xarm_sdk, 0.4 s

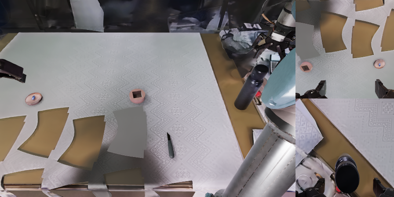R 629 -501 285, 0 0 -100, 70 72 0, 87. L 369 390 423, 48 -1 -88, 2 100 0, 88. Camera 3 -4 760, 66 1 -75, 1 -100 0
right.set_servo_cartesian([629.3, -501.2, 284.9, -179.9, -0.2, 135.8])
right.set_gripper_position(849)
left.set_servo_cartesian([368.8, 389.9, 423.2, -179.7, 28.9, 179.3])
left.set_gripper_position(850)

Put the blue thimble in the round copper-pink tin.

right.set_servo_cartesian([629.0, -501.2, 293.2, -179.9, -0.1, 135.8])
right.set_gripper_position(847)
